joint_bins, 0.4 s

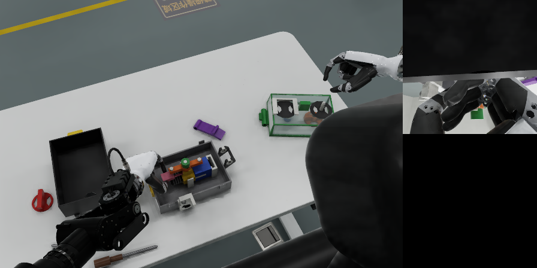R joints 89 -71 -37 70 -40 15 31, 437 -355 242, 15 95 -27, 99 -16 -1, 30, tips -68 113 186, -76 167 204, -73 119 151, -92 124 140, -112 129 130. L joints -53 20 -4 -69 76 7 15, 454 66 59, -15 -69 -71, 98 -22 1, 22, tips 49 115 185, 52 174 195, 53 126 143, 74 131 135, 94 134 126. Camera -26 173 968, 51 -22 -83, -39 -92 0

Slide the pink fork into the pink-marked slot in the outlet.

128 128 128 128 128 128 128 96 128 128 128 128 128 128 128 128 128 128 128 128 128 128 128 127 124 128 129 128 128 131 0 128 128 128 128 128 128 128 128 128 128 128 128 128 128 128
